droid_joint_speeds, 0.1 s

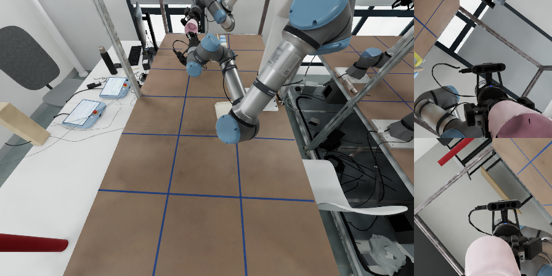R joints 53 -47 114 -190 235 -9, 503 -28 519, 1 100 0, -64 0 -77, 63. L joints -48 -128 -116 5 -244 17, 485 28 489, 6 -100 8, 57 10 81, 3. Camera 377 1054 914, 3 -58 -82, -100 -4 -1

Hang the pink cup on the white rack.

[0.00, 0.00, 0.00, 0.00, 0.00, 0.00, 0.54, 0.00, 0.02, 0.00, -0.05, 0.00, -0.02, 0.52]
